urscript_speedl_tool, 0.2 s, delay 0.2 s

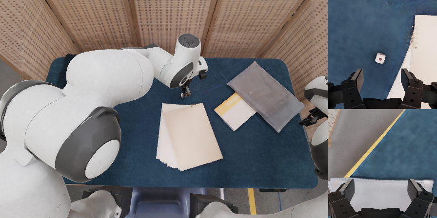R 652 769 252, 4 100 1, -76 4 -65, 74. L 87 766 399, 3 100 -1, 29 -1 -96, 54. Camera 858, -1 93 36, 100 1 0

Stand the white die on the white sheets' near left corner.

speedl(in_tool([0.003, -0.002, 0.003, 0.00, 0.00, 0.00]), a=5) # right
rq_move(32) # right
speedl(in_tool([0.003, -0.001, 0.000, -0.01, 0.01, -0.01]), a=5) # left
rq_move(94) # left
